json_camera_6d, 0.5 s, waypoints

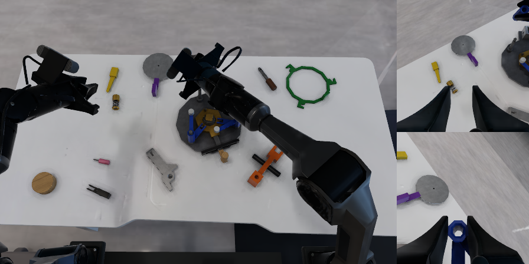R -19 -179 792, -35 -48 81, 60 -77 -20, 20. L -248 -104 682, 31 -33 89, 86 49 -12, 24. Camera 852, -1 -40 -92
{"right": {"position": [-0.019, -0.179, 0.792], "rotation": [-0.719, -0.415, -0.557, 0.602, -0.773, -0.200], "gripper": 0.020}, "left": {"position": [-0.248, -0.104, 0.682], "rotation": [0.394, -0.808, -0.439, 0.864, 0.488, -0.123], "gripper": 0.024}}

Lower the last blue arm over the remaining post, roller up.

{"right": {"position": [0.000, -0.164, 0.823], "rotation": [-0.275, -0.878, -0.393, 0.933, -0.342, 0.112], "gripper": 0.000}, "left": {"position": [-0.170, -0.084, 0.621], "rotation": [0.446, -0.643, -0.622, 0.595, 0.733, -0.331], "gripper": 0.025}}
